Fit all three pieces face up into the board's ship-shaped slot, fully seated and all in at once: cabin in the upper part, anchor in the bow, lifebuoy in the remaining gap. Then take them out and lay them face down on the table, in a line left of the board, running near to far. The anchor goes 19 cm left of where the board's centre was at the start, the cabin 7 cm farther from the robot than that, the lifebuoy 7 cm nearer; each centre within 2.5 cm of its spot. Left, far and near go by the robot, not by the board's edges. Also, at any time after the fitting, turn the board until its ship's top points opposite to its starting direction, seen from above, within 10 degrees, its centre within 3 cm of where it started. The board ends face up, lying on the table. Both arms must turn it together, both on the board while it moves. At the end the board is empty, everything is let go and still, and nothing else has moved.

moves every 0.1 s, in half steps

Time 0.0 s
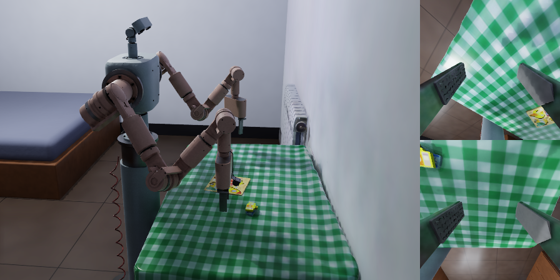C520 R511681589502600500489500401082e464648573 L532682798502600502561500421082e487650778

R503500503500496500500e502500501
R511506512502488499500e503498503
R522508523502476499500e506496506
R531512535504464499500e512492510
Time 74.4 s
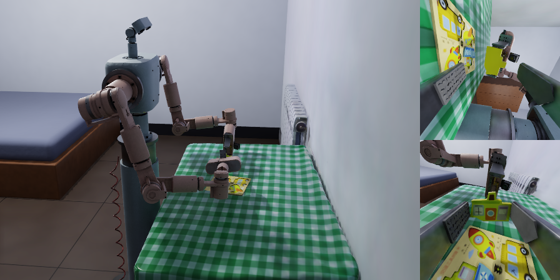C520 R516684707508519598599485495062e442671607 L517685717489512401501401487082e457673797

R501494504510502507500 L502490499491500502500e503500518
R501496504508500507500 L504492499493498502500e501500519
R503494505509500505500 L502492501495498503500
R503494503507502504500 L502492501
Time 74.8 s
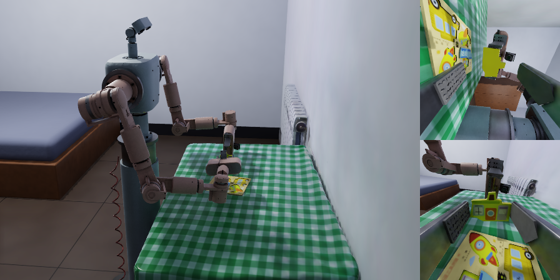C520 R517683708508513599599489493062e442671609 L518684716489508401500400492082e457673798

R501496502506502506500 L502492501495500503500
R501496502506500506500 L502492501493500502500
R501496502506500506500 L504492501493498502500
R501496502509502505500 L504492499493498502500
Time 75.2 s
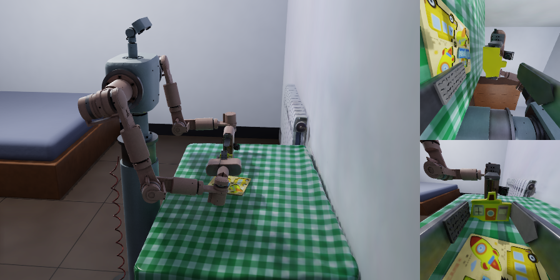C520 R517683708509509599599494492062e442671610 L517684716489505401500400495082e457673798

R501494502509502505500 L502492499493500502500
R501496504508502507500 L504490501493500502500e503498518
R501496504508502507500 L504490501493498502500e502500520
R501496502508500507500 L504494501495498503500
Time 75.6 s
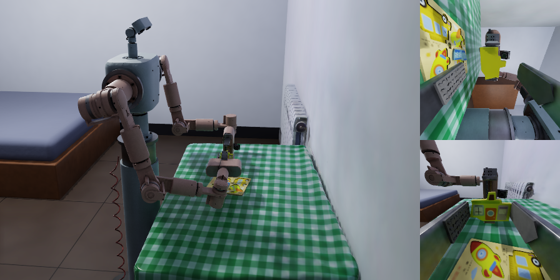C520 R517682709510503599600499490062e441671612 L517683715489500401499400500082e457673799

R501496502 L504494501
L503494503
L503494503
L503494503
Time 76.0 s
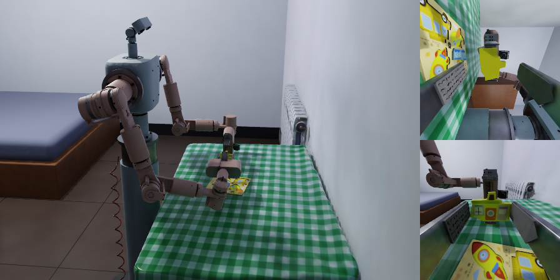C520 R517682709509502600600501491062e441671613 L517682715490499401499400501082e457673799

L505494504
L503496503
hold
hold
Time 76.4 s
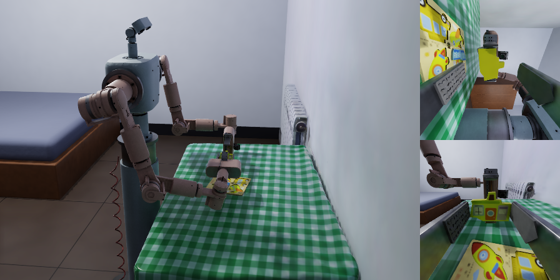C520 R517682709509502600600501491062e441671613 L518682715490499401500400501082e457673799

hold
L496500484e498500485
L491498455499500502500e488504457
L490496449e485504452
L494496471e491502474
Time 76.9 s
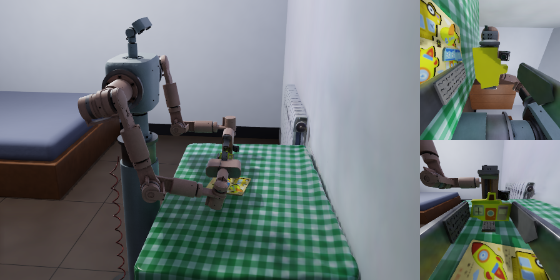C520 R517682709509502600600501491062e441671613 L516681708489498401501400502082e456674793

L498498491
hold
hold
hold
L500500500501498502460
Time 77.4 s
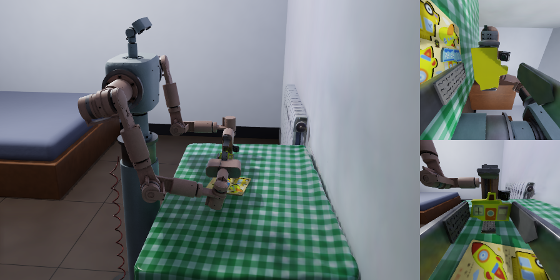C520 R517682709509502600600501491062e441671613 L516681707489498401501400502082e456674792

L500500500501498502460
L500500500500500500483
L500500500500500500495
hold
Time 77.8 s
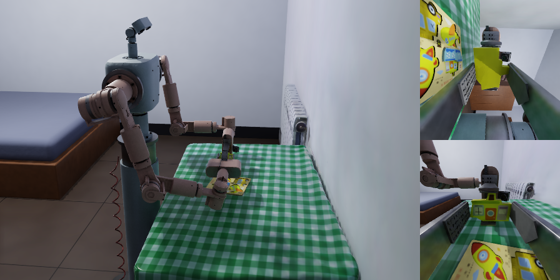C520 R517682709509502600600500491062e441671613 L516682707490499400502400501046e455674792

hold
L499500502500500500506
R500500500500500500519 L500498500
R500500500500502500519
R500500500500500500508
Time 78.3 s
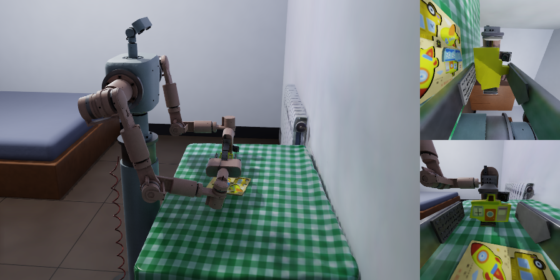C520 R517681709509501600600500491081e441671613 L516682707490499400502400501046e455674792

hold
hold
hold
R499502489496502501500 L503504511504500499500
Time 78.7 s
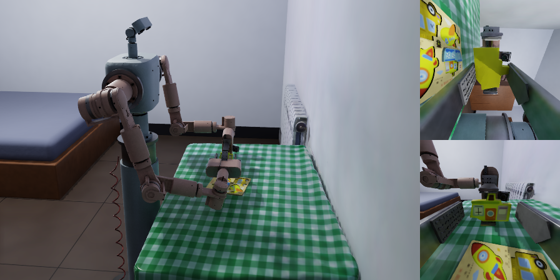C520 R517681709509502600600500491081e441671612 L516681708490499400502400501046e455674793

R498504479491502502500 L508506523509500498500
R497506474489500501500 L508506528509500498500
R498512480482500503500 L511510524520500498500
R500516485474500505500 L515516519528500496500e514496538
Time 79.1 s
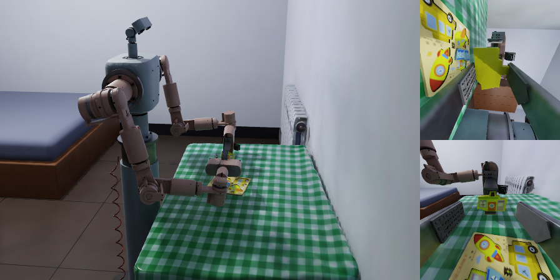C520 R517683705510513599599503490081e441672608 L518683712490511401501401489046e456674796

R501512490479500502500 L511510512520500496500e511496533
R501512490479500502500 L511512514522500496500
R499516489471502506500 L516516515530500497500
R501512490477500501500 L515510513525502495500
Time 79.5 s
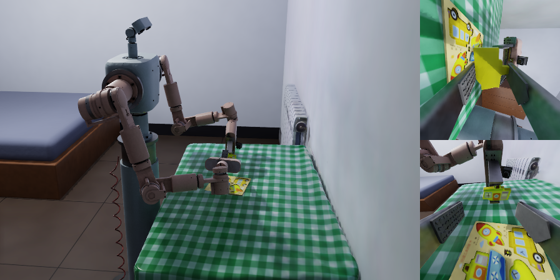C520 R517686703510530595599505488081e443671602 L521686715491528405500404471046e460672801

R500512492479500500500 L513510512523502494500
R501516490472502504500 L516516517528500496500
R501512490477500501500 L512512514522500496500
R503510490477500501469 L515512513525500495500
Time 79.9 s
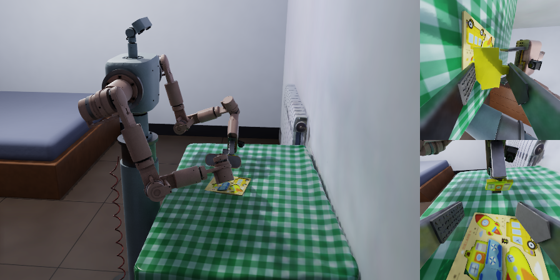C520 R517689701510546588599505486072e447668600 L524689718491545411498411455046e464670803

R502514488471502506469 L516514515531500495500
R503510490479500502487 L513508512522502496500
R502510492479500502500 L513510512522502496500
R499514489471502506500 L518514518530500497500
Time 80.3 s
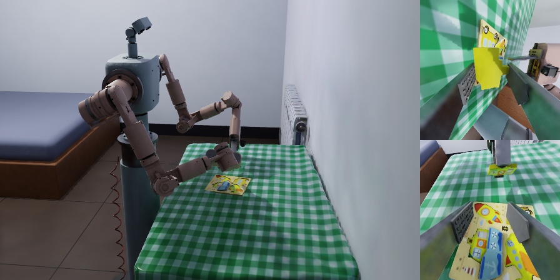C520 R516693698508562578598507483051e453664599 L527692721492562422496422438046e470667803

R500508492479500502500 L515510513524500497500
R502508492479502502500 L515508513523502494500
R501514490472504504500 L516512517528502496500
R502506494477500501500 L513508512524500497500
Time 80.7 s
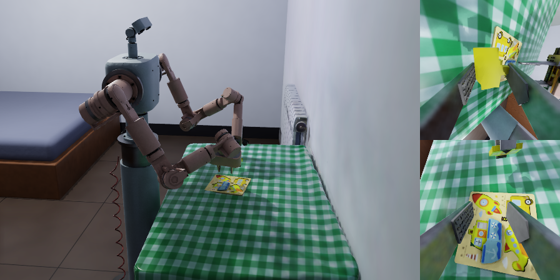C520 R516695696508575565598507480050e460660602 L530695725494576435494435424046e477663802

R502508494477500501500 L515510513524500497500
R501512490472502504500 L518514516528502496500
R502508494478502504500 L515508511522502496500
R502508492479502502500 L513508512524500497500
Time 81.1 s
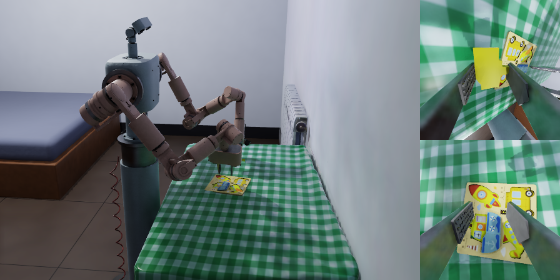C520 R516697695507586551597506477050e466654607 L533697728495586450492450414046e483659800

R502512488472502504500 L516514517530500497500
R502508494478500504500 L513508512522502496500
R502506494479502502500 L513508512522502496500
R500510492474504503500 L516512515528500496500
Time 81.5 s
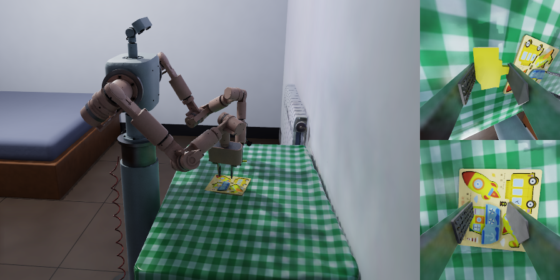C520 R516700692505594534597504474050e471649614 L535700731497594467491467406046e488654796

R500508494479502502500 L515508513524500497500
R500508494479502502500 L514506510521502498500
R500510492478502504500 L514508510521502498500
R500506494479502502500 L514508510521500498500
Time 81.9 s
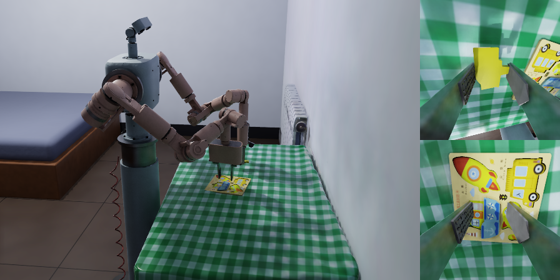C520 R516703690503598519596502472050e474643621 L538702734498599483491483402046e492649791

R501504496485502502500 L510506509517500499500
R500502500491500502500 L505508504509502498500e512486502
R501502498494500500500e511480505 L503510503504500499500e510490509
R499502498494500500500e511480503 L503512505506500500500
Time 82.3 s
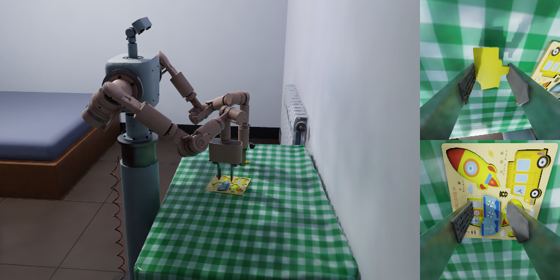C520 R516703690503599512596501471050e476639625 L539704735499600490490490401046e494647790

R501502496494500500500 L503510503
R501502498494500500500 L502510501504500499500
R501500498494500500500 L501510502
R501500498 L502508501502500499500
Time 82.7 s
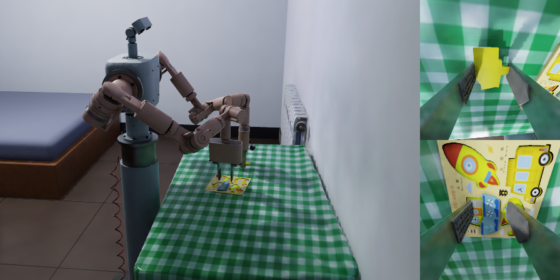C520 R516704689502600508596500471050e477637626 L540706736499600493490493401046e495646789

R501502498496502501500 L501506502e508492509
L501506502502500499500e510490509
Re508486500 L503506505
R501500498498500501500e509484498 L504506501502500501500
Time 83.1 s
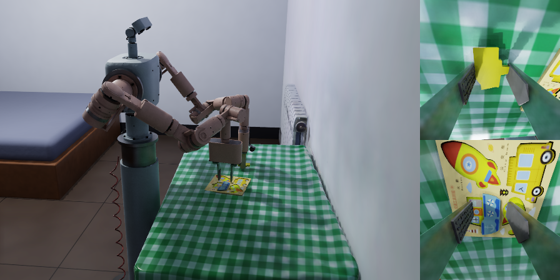C520 R516704689502600506595500470050e477636627 L540707736500600494490494401046e495645790

L502506501504500501500
R501502498496500501500 L502504501
L502504501
R500500500496500499500 L502504501
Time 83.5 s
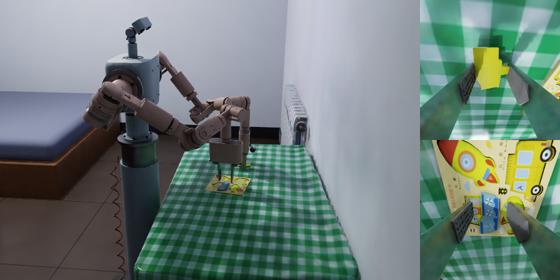C520 R516704689502600504595499470050e478635628 L540708736499600496491496400046e496645790

R501502498 L500504500502500499500
R499502498496500501500 L499504502e508492507
Re508484502 L499504502e508490509
R501502498e508486500 L503504503502502501500
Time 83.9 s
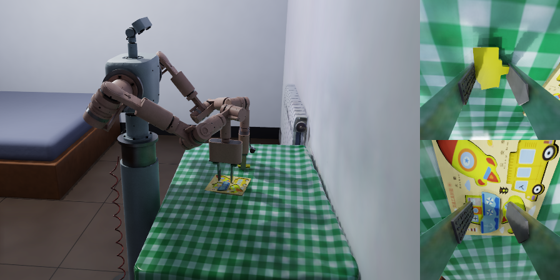C520 R516704689502600502595499470050e479633629 L540709736500600497490497400046e497644790

R503502497496502501500 L502504501
L502504501
hold
hold
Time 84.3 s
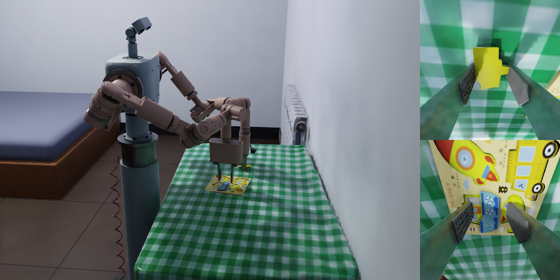C520 R516705688501600501595499470050e479632629 L541710737500600498490498400046e497644790

hold
hold
hold
hold
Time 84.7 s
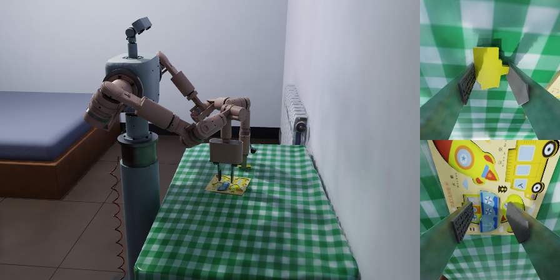C520 R516705688501600500595499469050e479632629 L541710737500600498490498400046e497644790

hold
R500510500500498500500e500502500
R499528502500494500500e498502499
R498532501500494500500e498502499
R498516499e500500500
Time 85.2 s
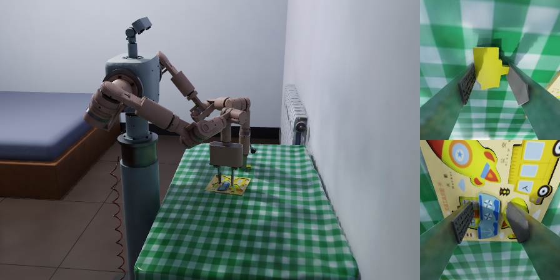C520 R517709689502600500596498472050e479632629 L541710737500600498490498400046e497644790

hold
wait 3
Re501498502
R501502498e502496501
R499502496e502496499
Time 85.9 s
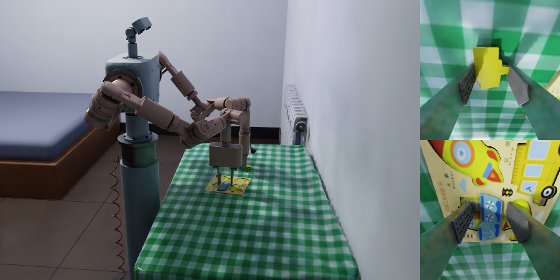C520 R516710689501600500596499472050e479632629 L541710737500600498490498400046e497644790

Re502496501
hold
hold
hold
hold
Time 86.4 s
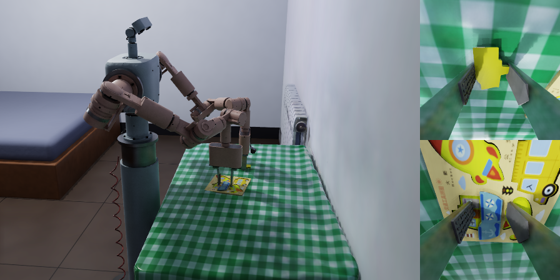C520 R516710688501600500596499473050e479632628 L541710737500600498490498400046e497644790

R500500500498500499476 L500500500502500499524
R500500500498500499476 L500500500502500499524
R500500500500500500490 L499500498500500500509
hold
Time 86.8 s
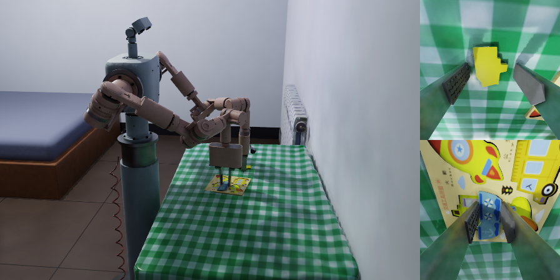C520 R516710688501600500596499472031e479632628 L541710737500600498490498401069e497644790

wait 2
R500500500500500500506
R498498499
R500494500 L500496500
R500492500 L500494500
R500480500 L500480500
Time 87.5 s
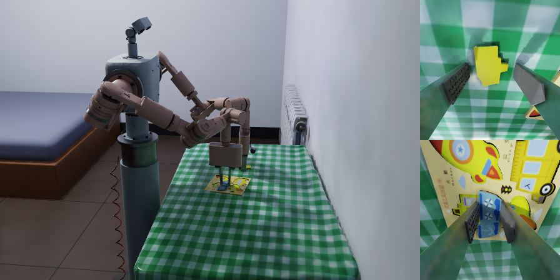C520 R516708688502600500596498473031e480631628 L541709737500600499490499400069e497644790

R500470500 L500464500
R501478504506498500500 L497472495491500502505
R502486509515498498500 L494484492483500501505
R502488509524498497500 L488488490477500501500
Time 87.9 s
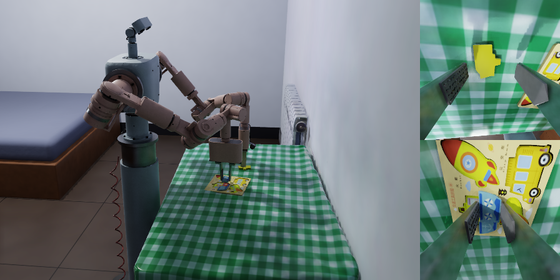C520 R517704689503600505596499474031e480631625 L540704736500600493490493401074e497643792

R501486511530496497500 L483486487470500503500
R501484511535496496500 L481484486465500504500
R500484513537498496500 L479484485463500505500
R501486511535498496500e480534427 L479484485463500504500
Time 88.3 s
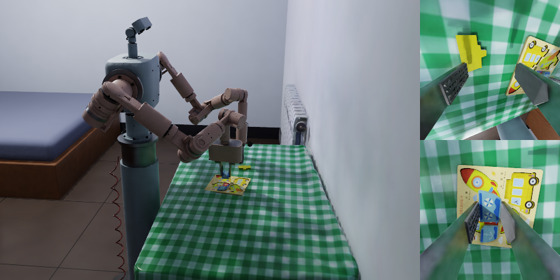C520 R517699694505594533597502477031e477640610 L536700731497594465490465407074e491651802

R501486511537496496500e475536430 L480484483463498504500
R502484509535496496500 L479484485465498506500
R501486511535498496500 L479484485463500505500
R500486513535498496500 L479484485463500504500
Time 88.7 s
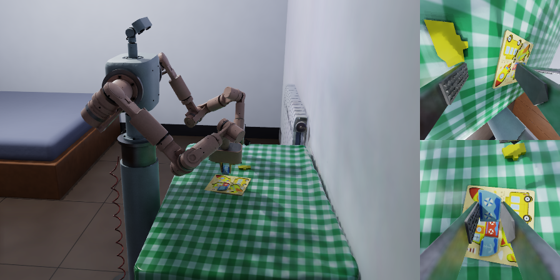C520 R517695697507582557598504482031e471648597 L531696727494581441491441420074e483658810

R498484512537498496500 L479482485465498506500
R498484512537498496500 L479484485465498506500
R498486512535500496500 L480482483463498505500
R498484512535500496500 L477482485463500505500
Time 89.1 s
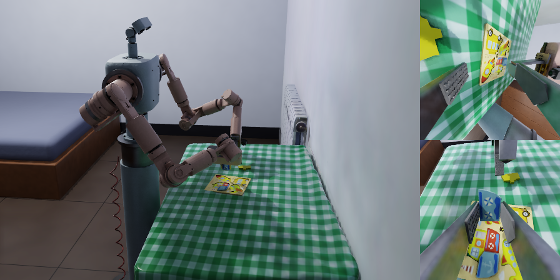C520 R517691701509564577599504486031e461657591 L527691723492561421493421439074e473664813

R498484514537498496500 L477482485463500505500
R498484514537498496500 L480484483465498506500
R498484514536500498500 L480482483465498506500
R497482516536500498500 L478480483463500505500
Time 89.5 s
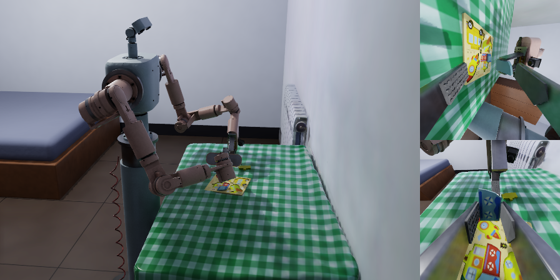C520 R517687704509541591599502489031e451664592 L523687720490538408495408462074e465669813

R500482515537500496500 L480482483463500505500
R497482516537500496500 L482482484462500507500
R497480516537500496500 L480480483462500507500
R499480516537500496500 L480478483465500506500
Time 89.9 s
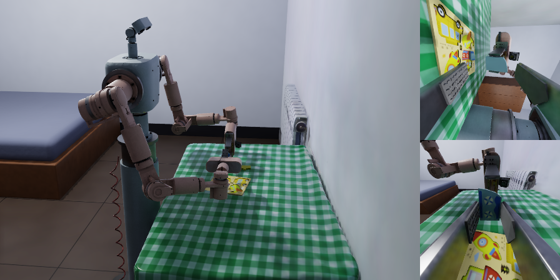C520 R518683707510515598599499490031e445669599 L519683716489511401498401489074e459672809

R499480516537498496500 L480480483463500505500
R498486512523500501500 L488488490477498506500
R500494506508500502500 L497496495494498505500
hold
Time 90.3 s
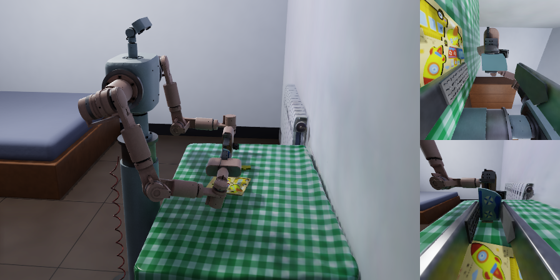C520 R517681709510502600600500490031e443670605 L516681715489498401501400502074e457673806

hold
hold
hold
L498498487e503500497
L495494463501502502500e503500490
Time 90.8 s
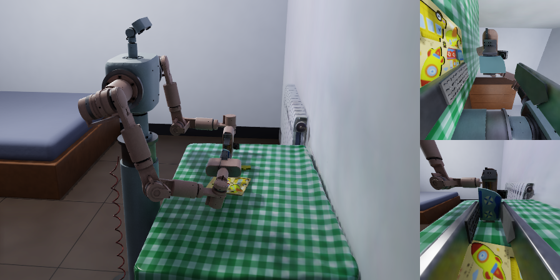C520 R517681709510502600600500490030e443670605 L517680713490498401501400502074e457673806

L494492458e503500489
L495496475e502500492
L500500494
L500500500
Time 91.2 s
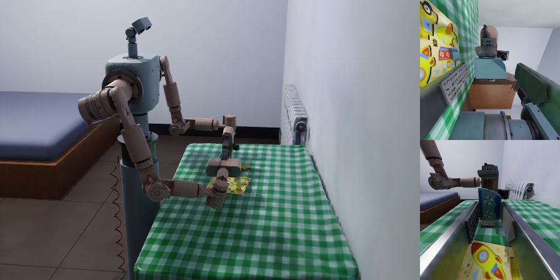C520 R517681709510502600600500490030e443670605 L516680708489498401502400501074e457673804

hold
hold
L500500500502500501471
L500500500500500500471
L500500500500500500488
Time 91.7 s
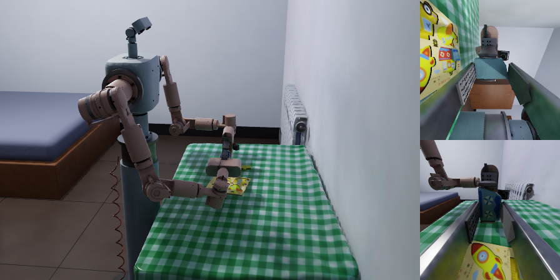C520 R517681709510502600600500490030e443670605 L516680708489499401501400501049e457673804

hold
hold
hold
R500500500500500500522 L500500500500500500506
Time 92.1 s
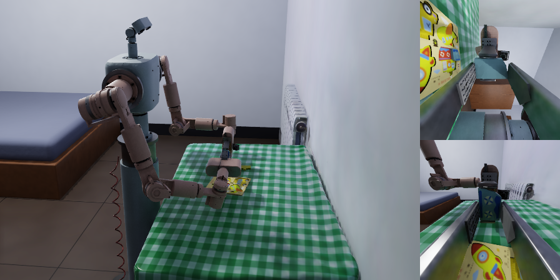C520 R517681709510502600600500490037e443670605 L516680708489499401502400501048e457673804

R500500500500500500522
R501500498500500500509
hold
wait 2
R499502489496500501500 L500502513504500501500
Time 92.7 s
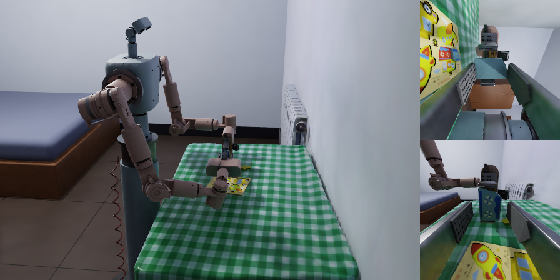C520 R517681709509502600600500491052e443670604 L516679708489499401502400501048e457673805

R496504478493500502500 L501506525508500502500
R497506476491502502500 L501506525510500501500
R497512476482502503500 L496512522520502504500
R497516476474500505500 L492518520529502507500
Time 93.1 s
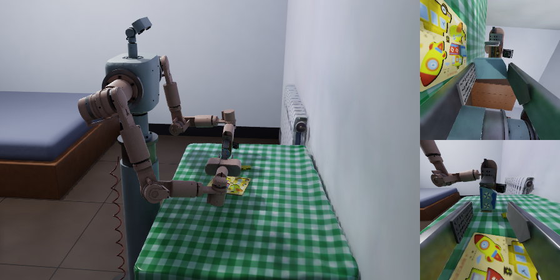C520 R516682704510512599599503490052e443670598 L515681713488510401506401489048e458673810

R498518479469500505500 L491520522534502506500
R499518477467502505500 L491520524536504507500
R499520477465502504500 L491520522536504507500
R498518479465500504500 L491520522536504505500
